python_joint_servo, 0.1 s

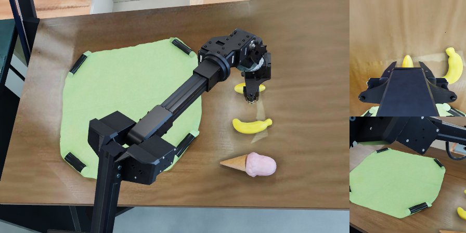R joints -30 38 -19 -2 69 59, 378 -221 19, 1 1 -100, -100 -2 -1, 38. Camera -9 -261 730, 40 23 -89, 11 -97 -21
arm.servo_j([-0.519, 0.660, -0.324, -0.038, 1.207, 1.032])
arm.gripper.move(0.038)

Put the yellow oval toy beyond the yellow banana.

arm.servo_j([-0.520, 0.630, -0.355, -0.037, 1.274, 1.029])
arm.gripper.move(0.040)
